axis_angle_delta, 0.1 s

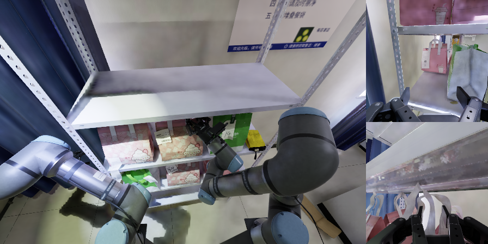R 445 27 659, 71 62 33, 66 -75 -1, 39. L 478 687 249, 35 -92 -17, -93 -36 1, 88. Camera -69 79 1140, 69 -3 -72, -4 -100 1

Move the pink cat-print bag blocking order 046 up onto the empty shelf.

right position: 0.9 0.7 0.0; rotation: 0.00 -0.10 0.99 0.1; gripper: 0.0
